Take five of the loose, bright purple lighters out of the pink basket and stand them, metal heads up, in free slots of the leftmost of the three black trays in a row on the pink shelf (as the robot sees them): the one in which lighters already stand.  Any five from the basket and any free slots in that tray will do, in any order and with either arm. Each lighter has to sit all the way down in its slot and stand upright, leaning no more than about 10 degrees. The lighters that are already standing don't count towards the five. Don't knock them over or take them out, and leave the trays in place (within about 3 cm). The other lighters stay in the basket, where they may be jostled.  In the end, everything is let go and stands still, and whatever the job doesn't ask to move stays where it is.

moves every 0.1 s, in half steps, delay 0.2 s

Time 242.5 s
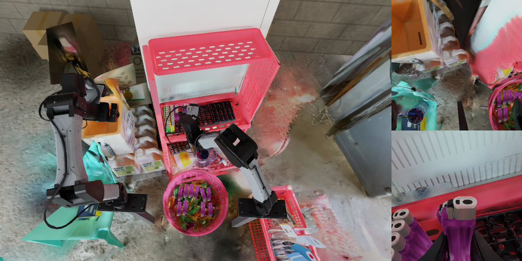C561 R490731407483530594597524510021 L414673363504588547600498494098

R503522495
R503522495
R505522495
R503522495
R503522495
R505522495
R505522495
R503522495
R493506494498500500500
R485490495500500502500
R484510491498502500500
R487528493496502499500
R498528500
R505532505498504500500
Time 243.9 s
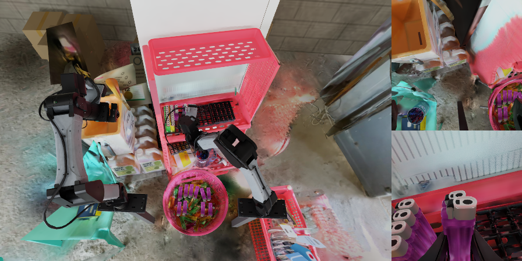C561 R488732405482531593597523511021 L414673363504588547600498494098

R507534506
R507536506
R507514506500504500500
R505496507502504502500
R505498505
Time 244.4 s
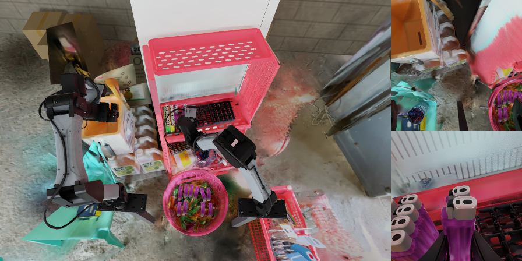C561 R488733405482531593597523511021 L414673363504588547600498494098

R505498505
R505498505
R505498507
R505498507
R505498505
R505498505
R505498505
R505498505
R505498505
R503498505
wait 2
R511524508496502499500
R521548517495502497500
R528556512493502494500
R532566504489502492500
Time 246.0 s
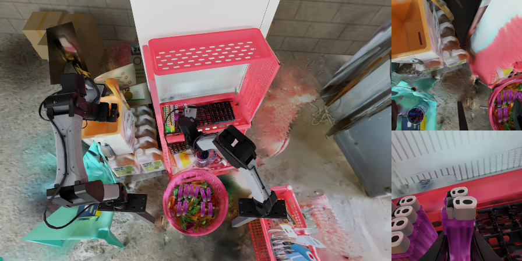C561 R488732406483530594597523510021 L414673363504588547600498494098

R527560497489500492500
R526558493489500492500
R532560494491500492500
R536560495492500490500
R528554493490502490500
